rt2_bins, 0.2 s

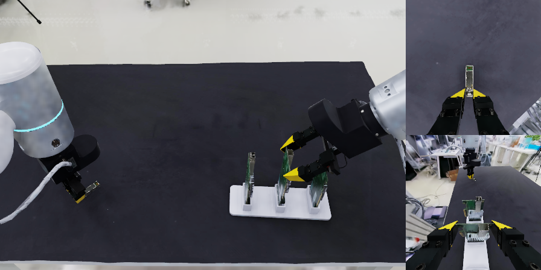R 510 -161 161, 7 70 -71, 99 -11 -1, 63. L 538 310 36, -2 0 -100, -74 -67 1, 12. Camera 110 12 696, 67 0 -74, -4 -100 -3

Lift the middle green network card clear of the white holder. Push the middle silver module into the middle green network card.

0 127 128 138 128 128 128 114 127 128 140 128 129 128 255
